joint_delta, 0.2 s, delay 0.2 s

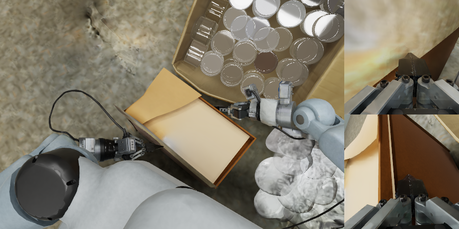R joints 17 48 -88 94 98 -25 -33, 333 38 316, -26 80 -54, 63 -28 -72, 0. L joints 138 -63 -47 -125 -14 -19 44, 137 123 329, 52 -77 -37, -80 -59 10, 0. Camera 117 70 1199, 14 8 -99, 50 -86 0

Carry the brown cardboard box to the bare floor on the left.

R478561527513560505560500 L512540419541404471547500
